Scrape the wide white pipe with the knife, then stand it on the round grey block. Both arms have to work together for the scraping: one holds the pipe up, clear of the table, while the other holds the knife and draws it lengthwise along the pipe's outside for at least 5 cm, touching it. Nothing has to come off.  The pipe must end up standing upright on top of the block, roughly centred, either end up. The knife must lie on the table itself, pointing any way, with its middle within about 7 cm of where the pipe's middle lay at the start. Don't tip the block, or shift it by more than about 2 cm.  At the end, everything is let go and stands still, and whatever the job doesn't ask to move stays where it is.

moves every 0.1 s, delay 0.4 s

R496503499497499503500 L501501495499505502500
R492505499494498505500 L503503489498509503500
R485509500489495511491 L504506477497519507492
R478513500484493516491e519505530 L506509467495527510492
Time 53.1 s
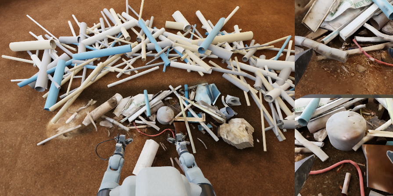C563 R564838342485558580599503517102e605780196 L462836339510557582599501488101e436781189

R478515501481492517487e537500545 L505510462494531512487
R476516502481491517491 L507509461495533512491e435455524
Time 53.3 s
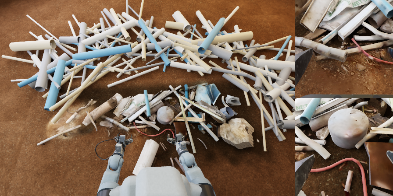C563 R562840341481561577598507518102e605780197 L463837337514558580598502481101e431779189

R476518502481491517488 L508510460495533512488e442455531
R477522500480491516492e552473573 L508512459494533512492
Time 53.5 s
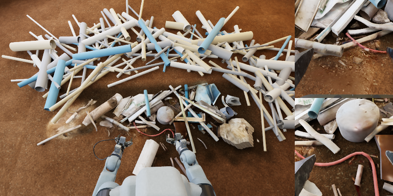C563 R556843339469568567595523521095e608781203 L465839331525562574592508462095e420773189

R477523500480491516488e539472575 L508511460494533511488
R478523500480491517491 L507510462494533512491
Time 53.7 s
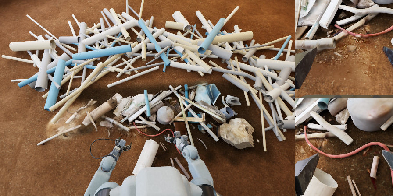C563 R549845338455571554589539523088e617779214 L467840323536568564580513441088e407764193

R479523499479491517488 L506511462494533512488
R480523499479491516492e503471587 L508509463494533511492
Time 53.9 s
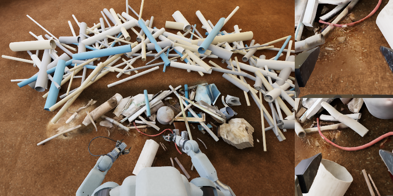C563 R542849337442571540581554521081e627774228 L469843314544574551562516423081e396756200

R482523499480491515488 L507509462494532511488
R483524498480491515491 L507509463495532511492
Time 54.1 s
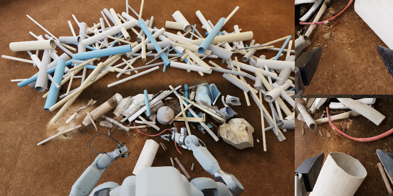C563 R536852336430567525571568517075e632770243 L470846305548580535540516410074e390750207

R483523495480491514488e444479595 L509508464495532510489
R487524495481490513492e413490590 L511507466495531509492
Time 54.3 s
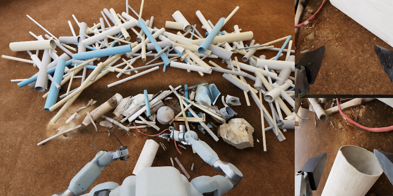C563 R529854334420559509559580509068e632765260 L472848297548586519515514402067e387748214

R495520498486492509493e409499568 L509505476497522507493
R500517503491493505500e408508547 L507502485498514504500
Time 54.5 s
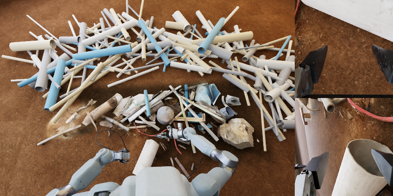C563 R522856332412547496547588500061e626761277 L472850289543590504491509401061e386749220

R507511508497494501500e439506526 L504500493499507501500
R507507506501495498500e468504511 L503500499
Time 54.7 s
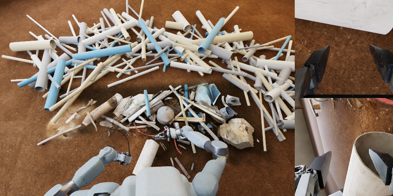C563 R517858329407535487537592489055e614759291 L474852281535593491468503405055e388752225

R506506503502497496500
R504501501
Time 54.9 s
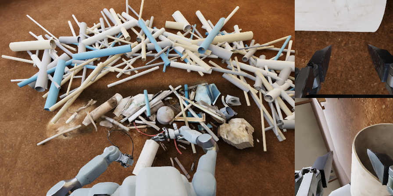C563 R515861328406528482531593481052e599760299 L475853278531594486458500409052e389755228

hold
hold
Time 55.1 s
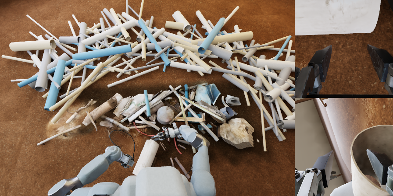C563 R516862329407529478533593484051e591761302 L476853278531594486456501410052e389755229

hold
hold
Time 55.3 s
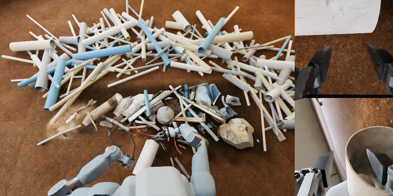C563 R517863329407531478534593484051e591760303 L476853277531594486456501410052e389755229

R497501499
R493502497
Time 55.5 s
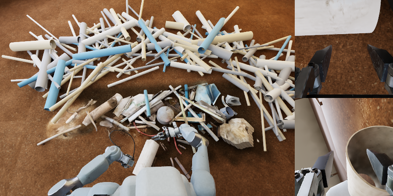C563 R517863329407530478534593484051e591760303 L476853277531594485456501410052e389755229

R485503493499500501494
R478503489499500501494
R477505487499499500486
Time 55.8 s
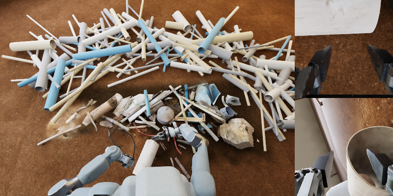C563 R517863330407531478534593484051e591760303 L476853277531594485456501410052e389755229

R479504487499499500489
R484501493500500501491
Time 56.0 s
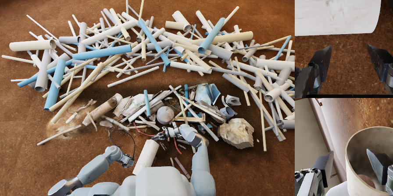C563 R515863329407531478534593484050e590760303 L476853277531594485456501410052e389755229

R489500493
R495501496500500500464
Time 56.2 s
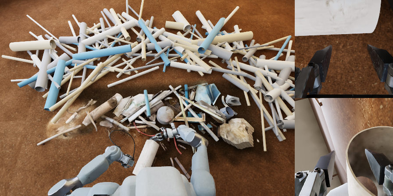C563 R511865326407531478535592483043e590760303 L476853277531594485456501410052e389755229

R497501497500500500465
R499499499500500500478
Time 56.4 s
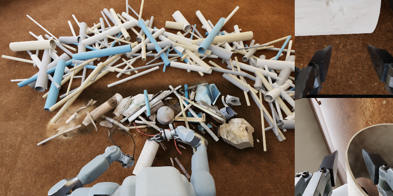C563 R508865325407530478534592483036e589760303 L476853277531594485456501410052e389755229

R499499500500500501491
R499499500500500501491
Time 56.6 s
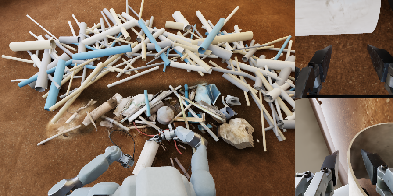C563 R507865324407530478534592483023e589760303 L476853277531594485456501410052e389755229

R498499500500500500491
R498499500
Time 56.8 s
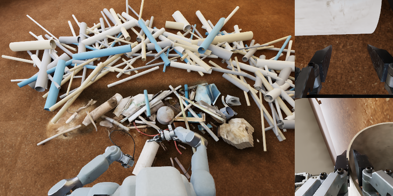C563 R507866324407531478535592484010e589760303 L476853277531594485456501410052e389755229

hold
hold
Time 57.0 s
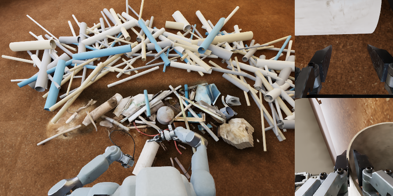C563 R507865324407530478534593484010e589760303 L476853277531594485456501410052e389755229

hold
R500492500 L498498498500503500500
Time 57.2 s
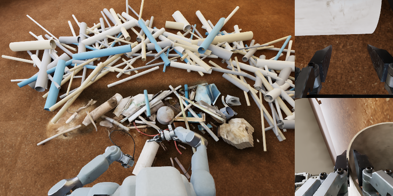C563 R507865324407531478534592484010e589760303 L476853277531594485456501410052e389755229

R500483500 L496497496500506500500
R498460501506498497491 L492494493500512501500
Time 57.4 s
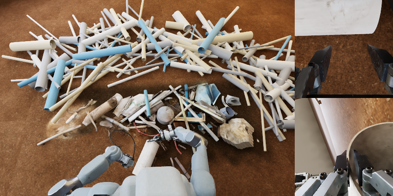C563 R507865324407531478534592484010e589760304 L476853277531594485456501410052e389755229

R496440503512496495491 L491492491500517501500
R492421504518493494491 L494493492500520500500
R491417500522491493491 L497494492500521500500e499497518
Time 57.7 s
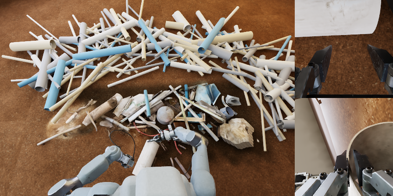C563 R507863323408531478535592484010e592755306 L475852277531594484453501412052e389755229

R491420497524490493491e539419493 L503496494500521500500e503501523
R493426498524490493491e536433483 L506499496501521501500
